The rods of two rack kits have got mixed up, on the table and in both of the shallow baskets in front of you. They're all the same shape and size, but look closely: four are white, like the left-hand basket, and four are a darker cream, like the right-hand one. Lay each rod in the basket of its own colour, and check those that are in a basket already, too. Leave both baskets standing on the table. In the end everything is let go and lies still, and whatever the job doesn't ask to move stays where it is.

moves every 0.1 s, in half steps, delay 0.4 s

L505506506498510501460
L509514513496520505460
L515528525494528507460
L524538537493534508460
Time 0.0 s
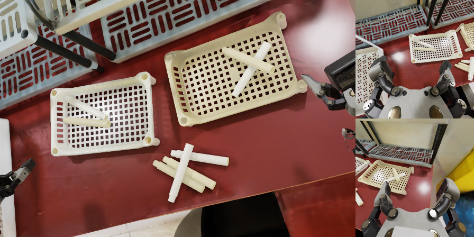C568 R510665304455528585588498548120e526648172 L341662262503559580600500496120e375647146

L527542542493536508461
L527544542493536508475
L527544542491536508490e419482540
L527544542491538508500e412474542
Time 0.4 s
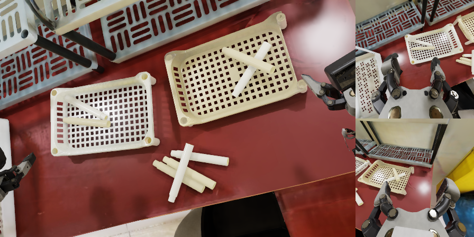C568 R510665304455528585588498548120e526648172 L344668266515563576597504477064e367647149

L524544537491538510500
L523544536493536510500
L523538536493536508500e435472562
L521534534491536508500e432464565
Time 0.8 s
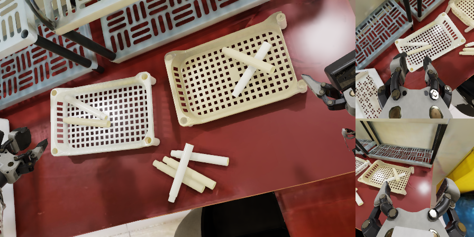C568 R510665304455528585588498548120e526648172 L350676275531568566587508451039e354645158

L511536524491538510500
L510534522493538510500
L506530516493536510500
L500528508492536512500
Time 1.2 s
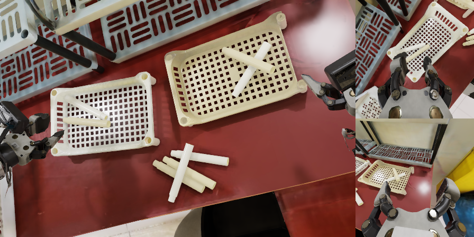C568 R510665304455528585588498548120e526648172 L355684281543574553570509430039e341639170

L497526503490536512500
L495522503490538512500e456400589
L491518503492538514500
L489516503492538514500
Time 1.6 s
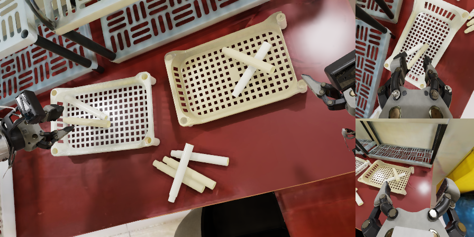C568 R510665304455528585588498548120e526648172 L358690285551578537548510413039e329627185

L491512503492536512500
L490510505494536513500
L490506505495522509500
L493506504495520509500
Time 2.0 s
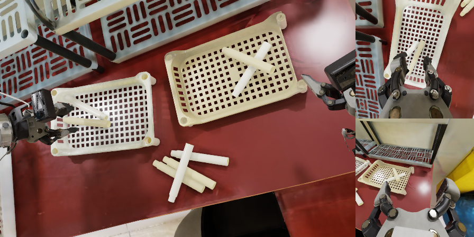C568 R510665304455528585588498548120e526648172 L360695285554583517522506403039e323610201

L496512501495530509500
L499506504496522507500
L497504503496512505500e519480535
L496506499496514505500
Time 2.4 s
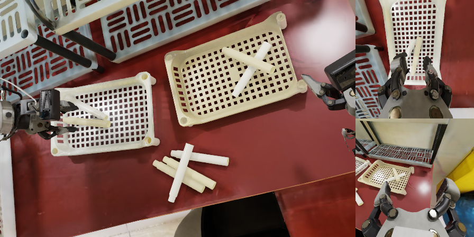C568 R510665304455528585588498548120e526648172 L359696285551586503502503400039e326601215

L496504501499510504500
L495500503
L496500501
hold
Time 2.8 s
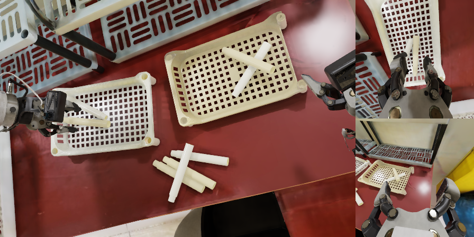C568 R510665304455528585588498548120e526648172 L359698285547588494487500401039e329599222

hold
L497520497
L495538494
L498552491
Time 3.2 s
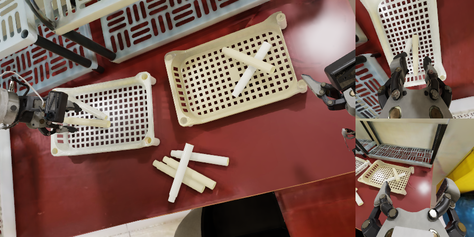C568 R510665304455528585588498548120e526648172 L359698285547588493486500401039e331599224

L501556496e528524525
L501544496e525514522
L496528493
L497512497498500501461
L502506499498500501461
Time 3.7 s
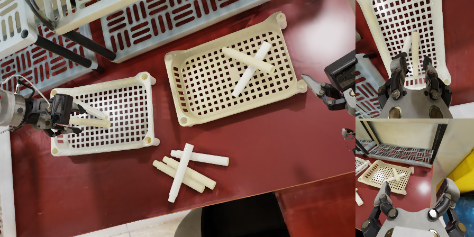C568 R510665304455528585588498548120e526648172 L359706286547588495487501401039e333602226

L502502499500500500475
L501502498500500500483
L501502498500500500483
L501502498500500500483
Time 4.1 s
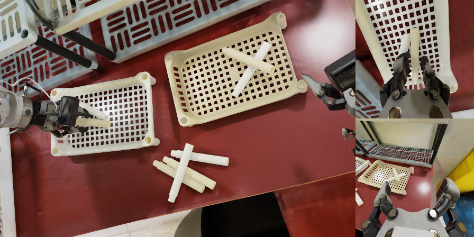C568 R510665304455528585588498548120e526648172 L358710285546588493486500401019e336604228

L501476498
L501450498
L501436504
L502438507
L503464505e495464503
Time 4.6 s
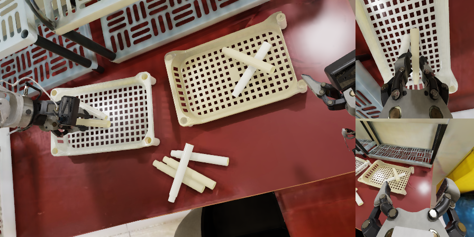C568 R510665304455528585588498548120e526648172 L358709284546589493486499401019e335602227

L503486505e502478509
hold
hold
hold
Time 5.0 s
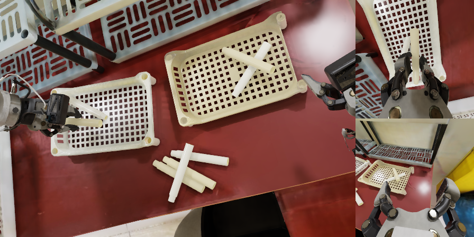C568 R510665304455528585588498548120e526648172 L358698285547588494487500401019e331596225

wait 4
L506484502500496500490
L513468504500492500490
L534458510500484500490
L554456516500478500490e490462491
L566472516501478498490e501466504
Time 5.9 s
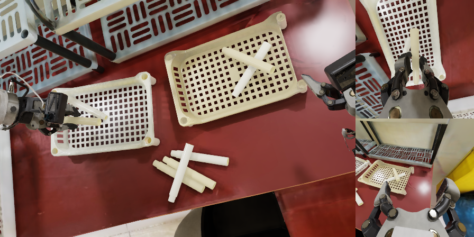C568 R510665304455528585588498548120e526648172 L359697285546589494487500401019e331593225

L562490515499478502490
L567500512498478501490
L571498515500480500490
L571498515500480500490
